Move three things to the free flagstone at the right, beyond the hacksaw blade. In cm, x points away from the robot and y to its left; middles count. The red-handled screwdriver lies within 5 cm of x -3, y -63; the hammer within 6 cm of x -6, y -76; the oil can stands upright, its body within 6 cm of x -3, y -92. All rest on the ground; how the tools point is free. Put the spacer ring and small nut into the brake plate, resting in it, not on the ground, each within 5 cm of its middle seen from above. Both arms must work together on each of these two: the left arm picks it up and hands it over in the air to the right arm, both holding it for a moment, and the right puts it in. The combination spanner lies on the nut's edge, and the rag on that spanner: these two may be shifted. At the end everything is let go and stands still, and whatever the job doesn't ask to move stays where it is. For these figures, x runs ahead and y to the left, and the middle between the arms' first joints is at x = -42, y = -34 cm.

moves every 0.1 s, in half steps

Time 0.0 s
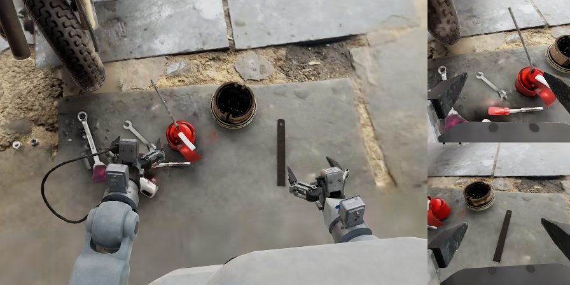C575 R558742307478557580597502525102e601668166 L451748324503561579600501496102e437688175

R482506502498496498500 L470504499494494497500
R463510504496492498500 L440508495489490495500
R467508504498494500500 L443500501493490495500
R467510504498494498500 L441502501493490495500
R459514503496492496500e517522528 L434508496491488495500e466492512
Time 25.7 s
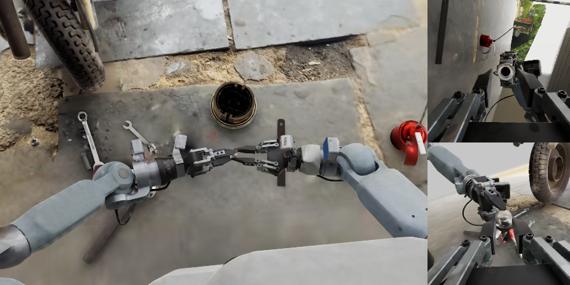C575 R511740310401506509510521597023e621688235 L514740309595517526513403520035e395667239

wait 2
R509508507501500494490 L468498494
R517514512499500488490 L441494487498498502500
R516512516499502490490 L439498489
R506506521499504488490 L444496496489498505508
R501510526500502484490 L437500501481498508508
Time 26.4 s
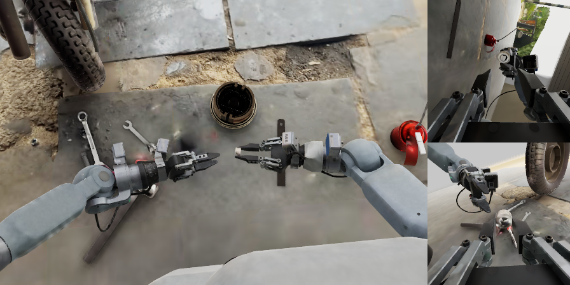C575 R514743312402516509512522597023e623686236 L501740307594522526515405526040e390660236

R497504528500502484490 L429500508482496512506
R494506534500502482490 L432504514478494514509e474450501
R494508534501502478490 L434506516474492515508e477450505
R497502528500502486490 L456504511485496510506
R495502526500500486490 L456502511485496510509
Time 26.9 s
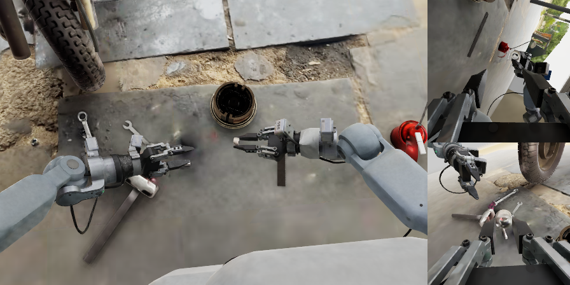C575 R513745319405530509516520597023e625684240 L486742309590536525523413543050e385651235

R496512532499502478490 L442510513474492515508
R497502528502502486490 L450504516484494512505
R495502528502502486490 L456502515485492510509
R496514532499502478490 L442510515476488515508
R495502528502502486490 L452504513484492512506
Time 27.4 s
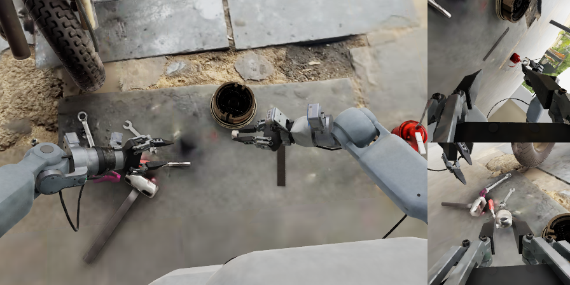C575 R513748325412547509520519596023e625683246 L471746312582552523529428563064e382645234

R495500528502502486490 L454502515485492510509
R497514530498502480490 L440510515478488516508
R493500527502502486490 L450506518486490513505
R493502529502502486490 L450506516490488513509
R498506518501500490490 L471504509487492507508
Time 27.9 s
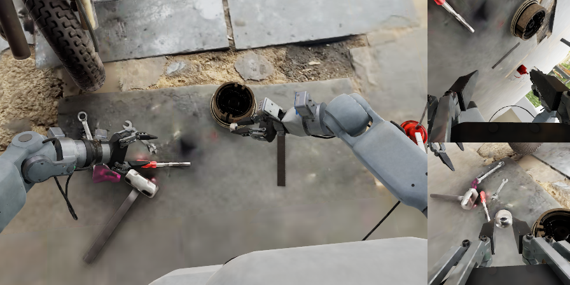C575 R512751330419558509523517596023e623683252 L461748314575563520532439573074e382647229

R495502528502502486490 L452502517481484510505e621712381
R500510520500502486490 L446500516483482508500e612676406
R493502527502500486490 L404510515478472514507e599634431
R498512532500502480490 L387518515474468519507e562574471
R497504528502502486490 L433504518487480511505
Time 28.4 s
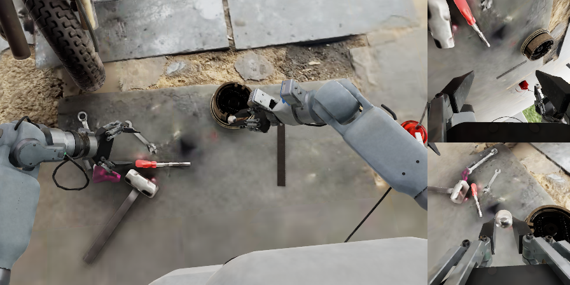C575 R511752336428569509525514596023e620683259 L448751317564575517528457586085e400677216

R497506530502502484490 L453504521489486511507
R500516534499504478490 L441518519480482516506
R495504528502502486490 L458510517488488513500
R499506530502502484490 L457512521488486513506e510510521
R502516534501502478490 L443522522482480518505e515514530
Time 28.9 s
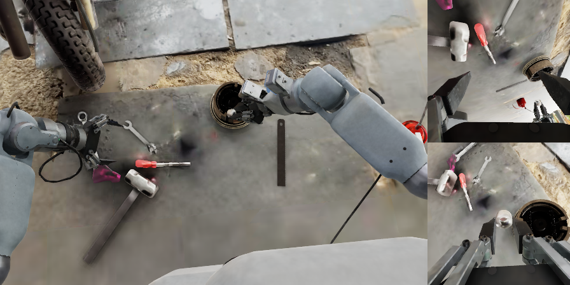C575 R511755342440580509529511595023e616681268 L436756321552584513520473594093e401678221

R495504530502502486490 L461510522491486511500
R499506528500502484490e501456563 L461512522490486513500
R502516532499502478490e514390620 L447526524484478518500
R510510533504500480490 L465514520491486511500
R518514534505498478490 L465516520491486511506
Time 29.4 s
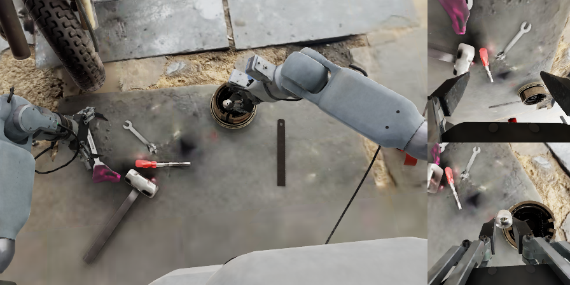C575 R510756348451587509531508595023e613666287 L425760325539591511509485598096e402679228

R508520531499502476490 L451528524486478518506
R508510533504500480490e469418577 L467518520490486513500
R514510538505498478490 L469520521492486513500
R512520536501502476490 L453532527488478519500
R504508535504500482490 L469522523493484511500
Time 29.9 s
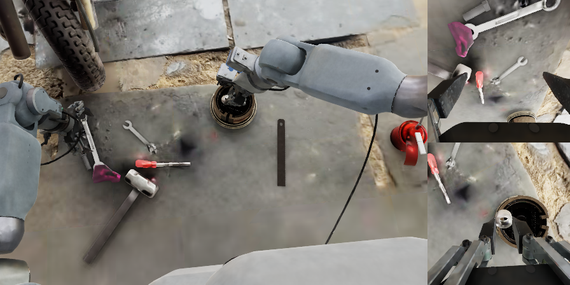C575 R509759354465593507533505594023e604649304 L415767330524597506495495600100e405680236

R512512536504500480490e443446544 L469522523493484511500
R510524537501504476490e416440551 L453534527490478519500
R504514535504500482490 L473524523492484513500e502488538
R514520538506500483490 L473522521495484511500e498484536
R514534534502502482490e429484520 L457526521494482517500
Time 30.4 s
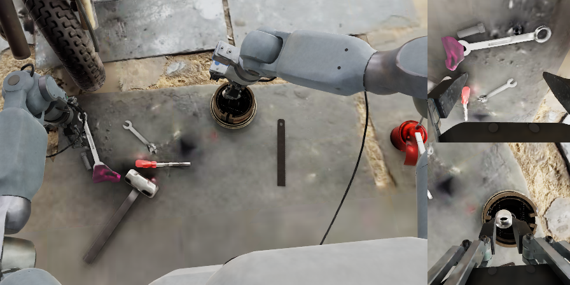C575 R510763360479597508533500594023e589639312 L407774335512599503480499598100e407679246

R502530530502502484490 L463526520494484515500
R511516525503502488490 L486514515497492508500
R511520513501502494490e467494506 L484510512497492506500
R505526505e465496504 L480512514497490508500
R507524509501500494490 L482512512499490508500e503490523
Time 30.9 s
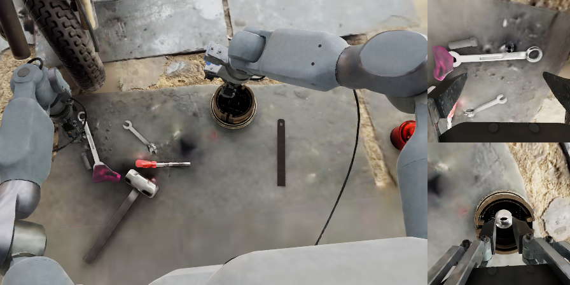C575 R509770364486599509534497594023e576638315 L401779339501600500469500595100e411678253

R509520507 L487510509499492506500e498488518
R504518502 L483508506497496506500
R504518500 L485506508497494506500
R502518500e478500501 L489506509499494506500
R502518500500500498490e474498501 L491506509500494504500
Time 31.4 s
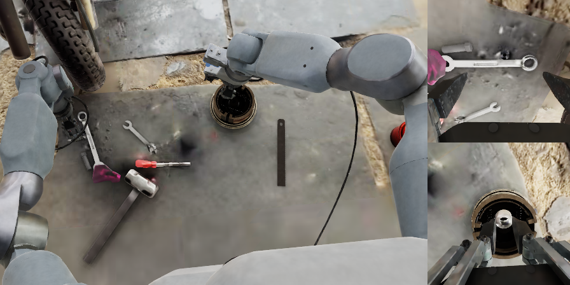C575 R509774364487599508535497594023e572639315 L398781341497600499465500594100e412677257

R507512505 L491504507
R505504509 L495500505
R504502504
hold
hold
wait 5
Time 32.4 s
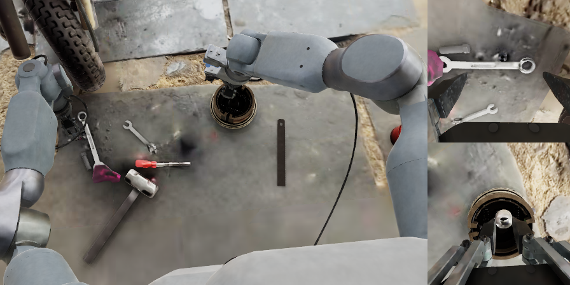C575 R510775365489599509534496594023e570640315 L397782341496600498463500593100e413677258

R500518500 L498510500500500502460
R502536500 L498520498500500502460
R504540498 L500524496500500500460
R506532501 L498524496500502500460
R504522502 L498522496498500500471
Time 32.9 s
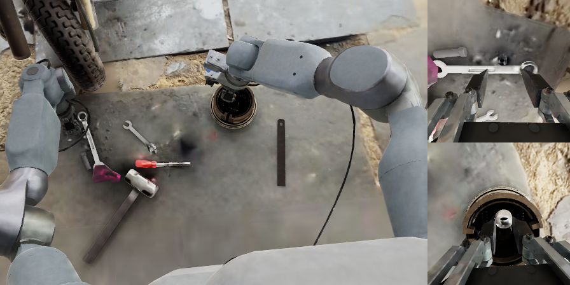C575 R510782365488599509534496594023e567645313 L396787341495600499464499593041e415678260

R504518502 L500520496498500500484
R502510500500500498514 L498516498500500500495
R502502500500500498513 L496516498
R500500502500500500511 L498516498
L500514498
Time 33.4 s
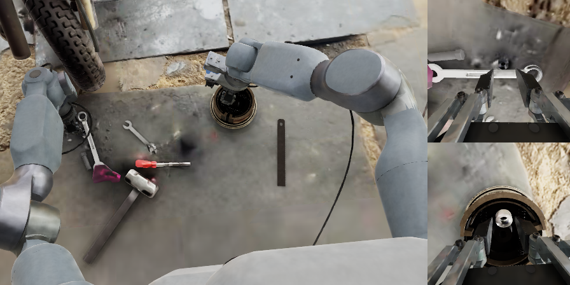C575 R510784365489599508534496594034e566646313 L396791341495600498464500593031e417678262

R500470498 L500512498
R499440494 L500512498
R494444503 L500508500
R484452486501494506510 L500508500
R479452459499492508510 L500510500
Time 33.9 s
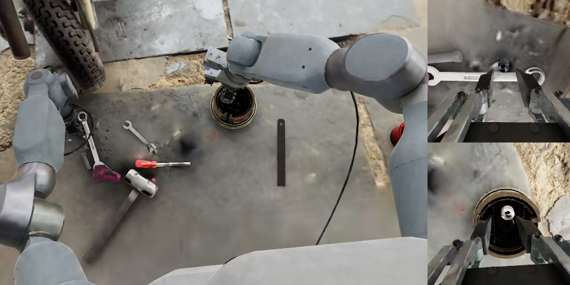C575 R509773362487599507532497595040e572638315 L396793341495600498464500593031e418678263

R479450459501494508507 L502510498
R469464452501492512516 L500508498
R467480438498490514514e520470502 L500508500
R469488436499490512510e514474504 L502508500
R473490440501488510516 L502508500
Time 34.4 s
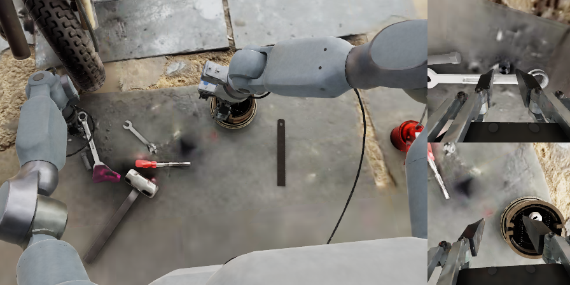C575 R502767348476597505525501597059e579631316 L396795341495600498464500593031e419678264

R473492438501490512514 L500506500
R473494438501490512509 L500506498
R469492438503490512516 L500506498
R467494436502490514514 L502506500
R467496434500490514510 L500506500
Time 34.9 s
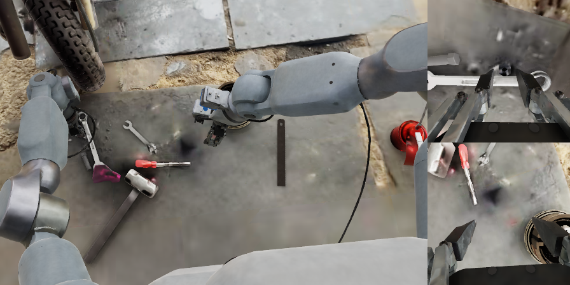C575 R495765334466594504517502599081e584631315 L396797341495600498464500593031e420678265

R465504440500490514514 L500504500
R461510441502490514512 L500504500
R462514445500490514508 L502504500
R459528455500490514508 L502504500
R456540467502490514506e498564484 L500504500
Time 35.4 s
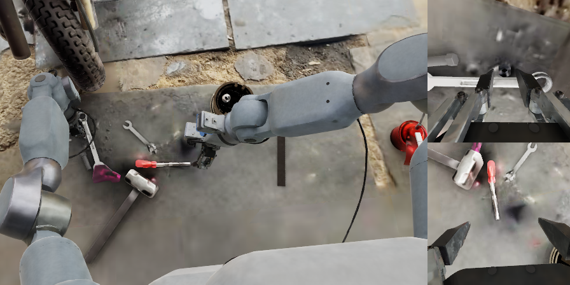C575 R483769319452588501505502600097e584638314 L396798341495600498464500593031e421678266

R461542471502490514500e500568480 L500504500
R476526483499496510500
R482522498499498506500
R476522501501498506500 L502502500
R480526500501498506500
